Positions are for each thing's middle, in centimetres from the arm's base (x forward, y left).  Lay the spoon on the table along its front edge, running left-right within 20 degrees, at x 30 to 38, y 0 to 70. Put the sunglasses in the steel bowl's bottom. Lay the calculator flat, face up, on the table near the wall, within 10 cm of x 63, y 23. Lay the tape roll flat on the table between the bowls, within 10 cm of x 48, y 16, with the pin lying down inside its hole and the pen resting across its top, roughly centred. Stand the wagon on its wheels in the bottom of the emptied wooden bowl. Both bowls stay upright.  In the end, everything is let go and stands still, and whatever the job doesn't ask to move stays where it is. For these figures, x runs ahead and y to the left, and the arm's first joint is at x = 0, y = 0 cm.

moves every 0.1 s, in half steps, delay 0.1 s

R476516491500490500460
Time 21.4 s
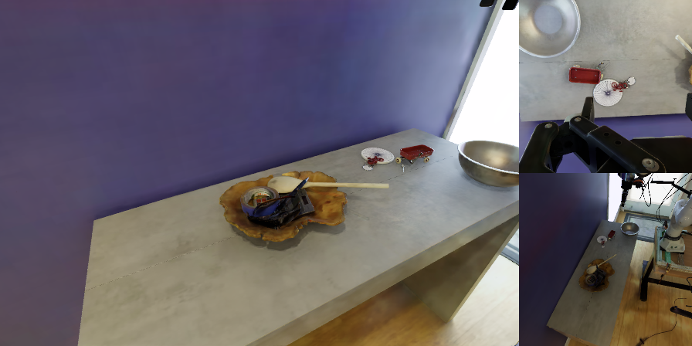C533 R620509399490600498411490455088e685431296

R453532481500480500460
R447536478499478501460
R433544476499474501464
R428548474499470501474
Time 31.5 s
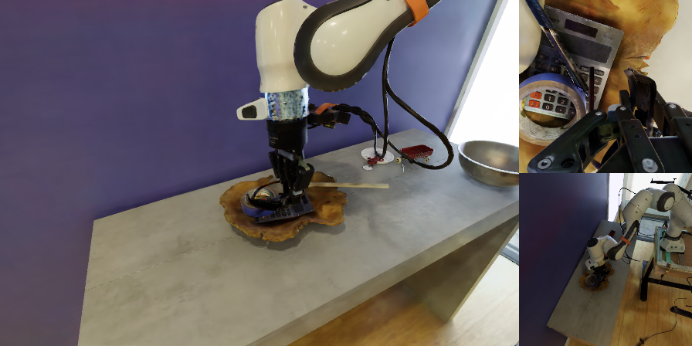C533 R514588352508598484542482411025e615473339

R496502502
R497504500
R497504500
R497504500
R497504500
R499504501
R499504501
R499504501
hold
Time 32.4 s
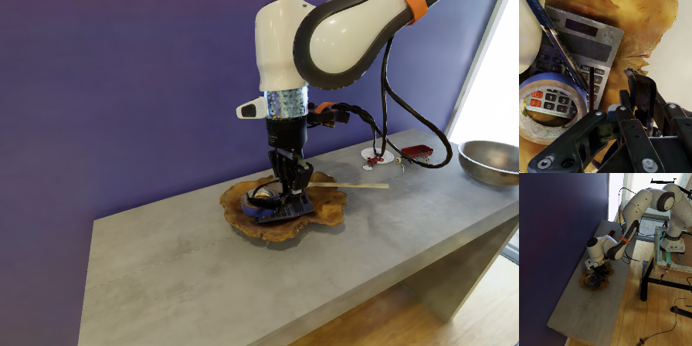C533 R514588352507598483541482411025e615473339

hold
R509468503
R519434506
R549428515
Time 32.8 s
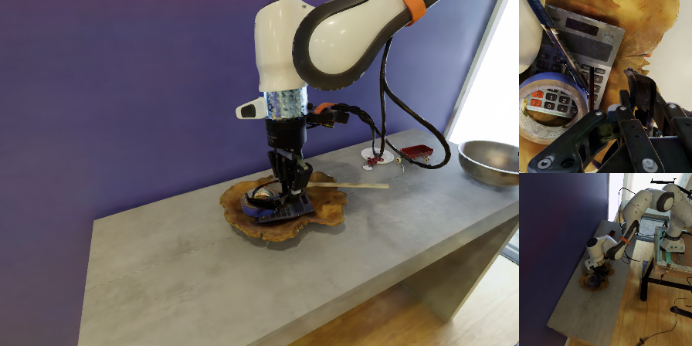C533 R513587353507598483541482411025e616472339

R577432523
R603448524499500499490
R595468515
R602482513
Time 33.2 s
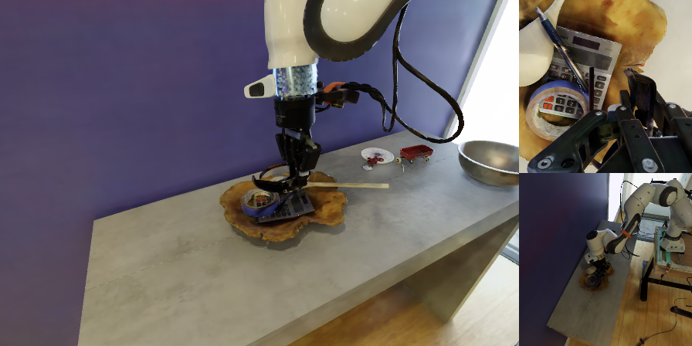C533 R519579357507598483539482410024e621466340

R604490512500496503490
R612494514
R594494511502498504490
R597490513503498506490
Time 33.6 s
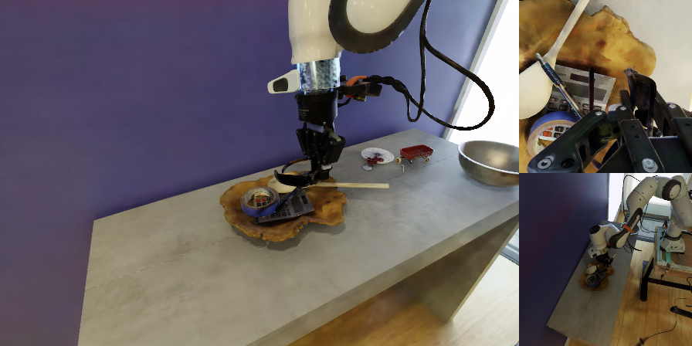C533 R531578360509598482538480410024e627459340

R598490515502498507490
R607490517502496507490
R593490515502496507490
R595490518505496507490
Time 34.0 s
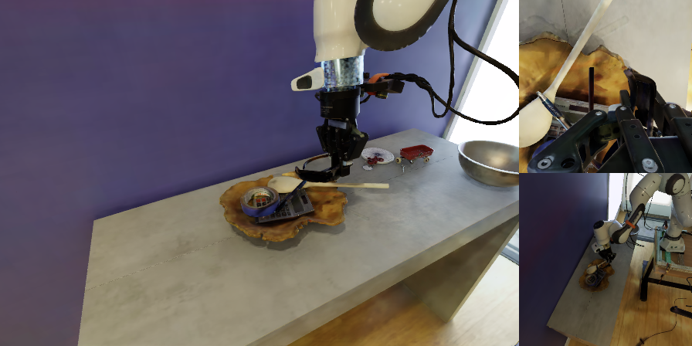C533 R543578363510598481537479410024e633453340

R597490516505498507490
R605492519503498508490
R590492515503498508490
R594490519505498507490
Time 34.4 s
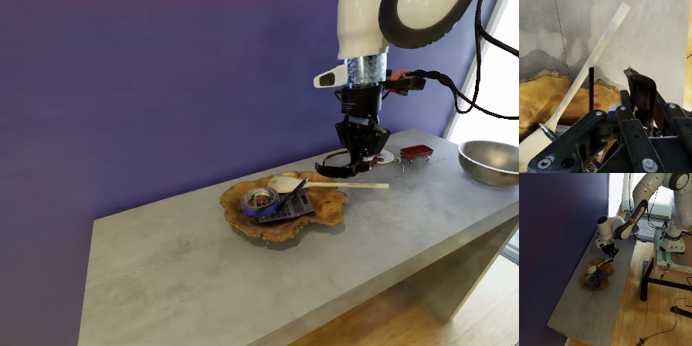C533 R554578366509598481536479409024e640448338

R598490520505496507490
R606490522505496507490
R590490518505496507490
R593490521505498507490
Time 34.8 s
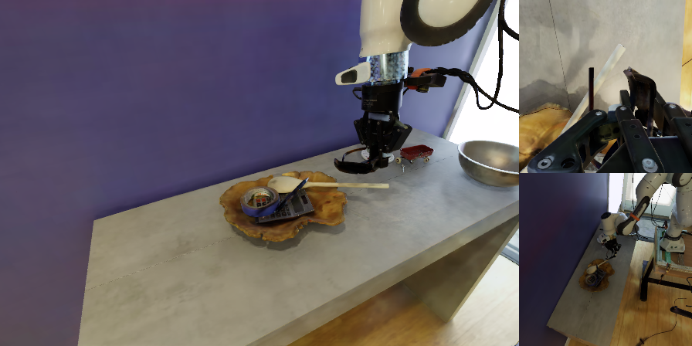C533 R566578370509598481536479409024e645444337

R596492520505498507490
R604492523505498507490
R588492519505498507490
R591492519506498508490
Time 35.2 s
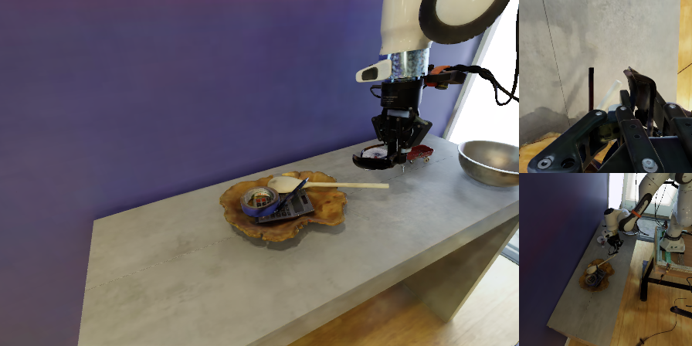C533 R577578373509598480535478409024e650441334

R594492519506498508490
R604492523506498508490
R587492518506498508490
R591490519507498507490
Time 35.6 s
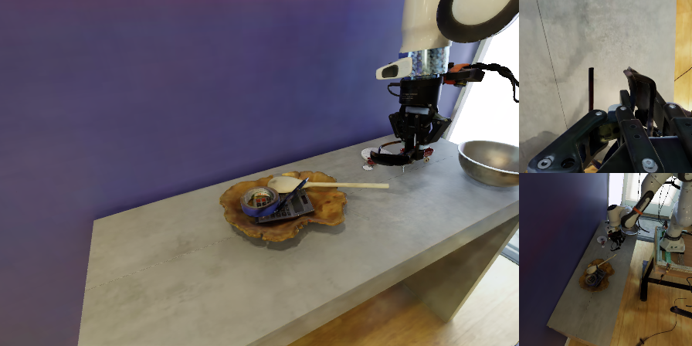C533 R589578377509598480534478409024e655439332

R593490521507498507490
R603492522506498505490
R586492517505498507490
R587492518506498508490
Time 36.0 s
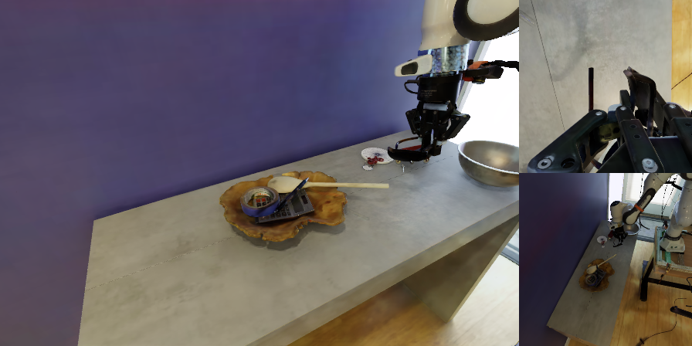C533 R601578380509598480533478408024e659437330

R590492518506498508490
R598492520507498507490
R583492517507498507490
R586492517507496507490
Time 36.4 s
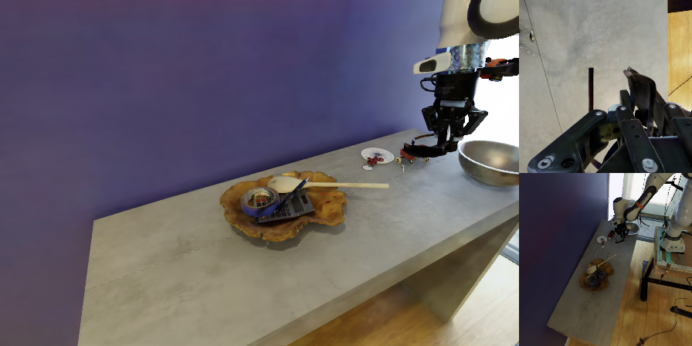C533 R612578384508597479532478408024e663435328

R590494518507496507490
R600494522507496507490
R584494518507496507490
R587494518509496505490
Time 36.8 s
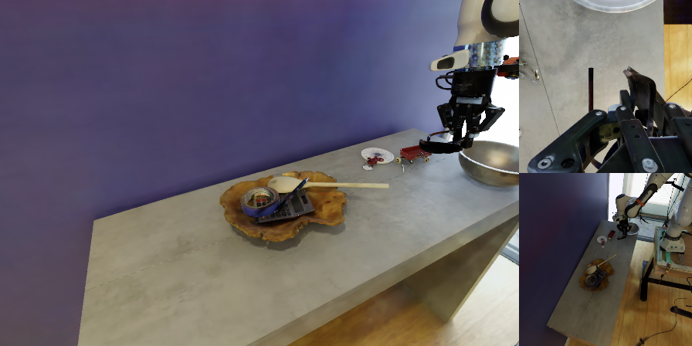C533 R623578387507597479531478408024e666434326

R588494519507496504490
R600494522507496504490
R587494518509494503490
R591494519509494503490
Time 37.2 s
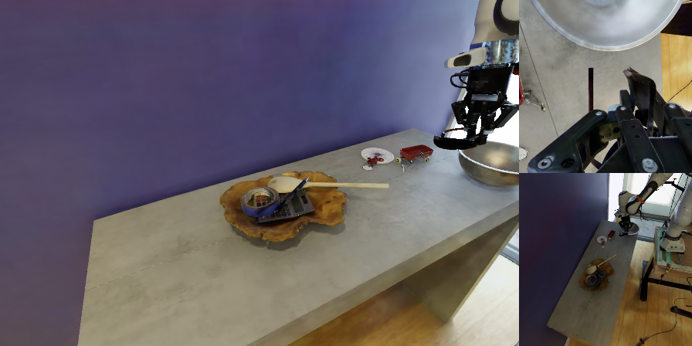C533 R634578391506597478530478407024e669434325

R593494518509494503490
R601494520509494503490
R586496517510494501490
R588496516510494501490
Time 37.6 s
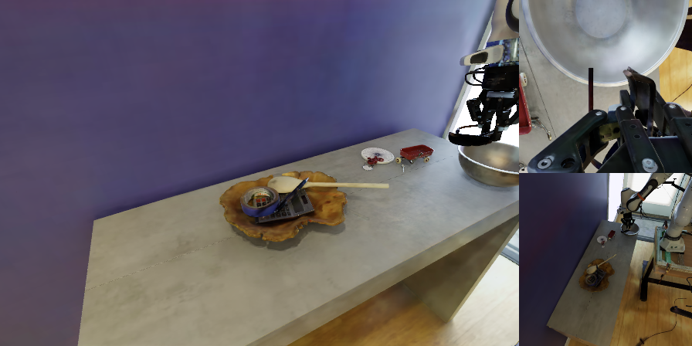C533 R646577394505598478529478407024e672433325

R591496516510494501490
R601496520507494501490
R584496515507494501490
R581512515507494501490
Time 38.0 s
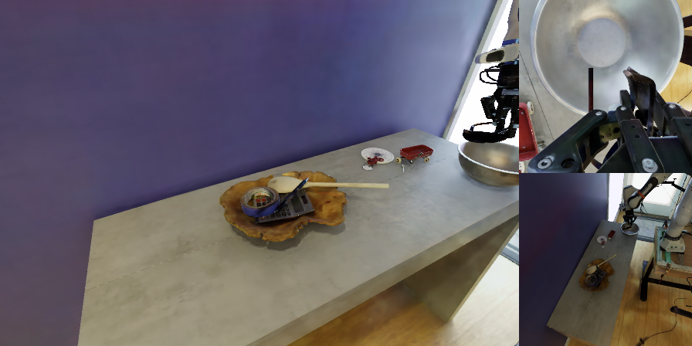C533 R658578397505598479528478406024e674433326

R578528515507492501490
R583544520507492501490
R567572513507492501490
R548588510506492500490
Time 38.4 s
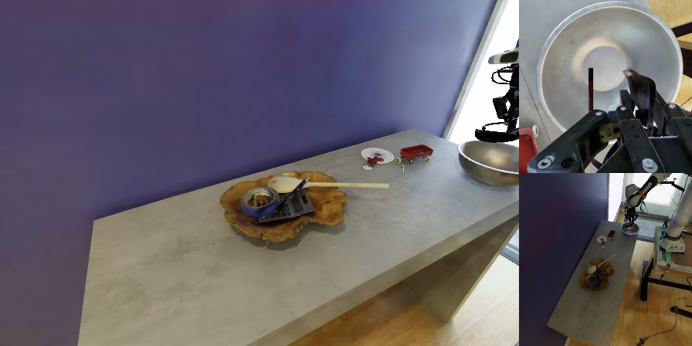C533 R668580400504598480527479406024e675434329

R528594502506492500490
R517584499506492500490
R513570501506492500490
R510556501504494501490
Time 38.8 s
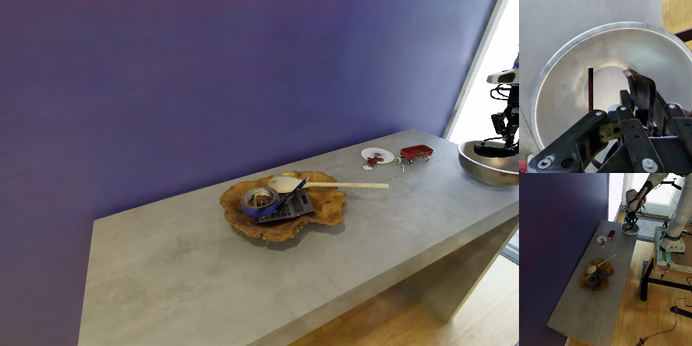C533 R672593401505598480527479406024e674438339

R507542504506494503490
R505534507506494503490
R503526508506494503490
R503520508506494503490
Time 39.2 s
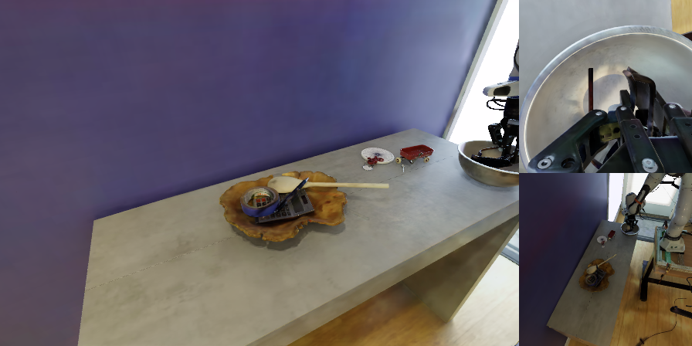C533 R672599400506598480528479406024e673441345

R502518507506494503490
R502518507507494504490
R500520506507494504490
R502516504504494504490
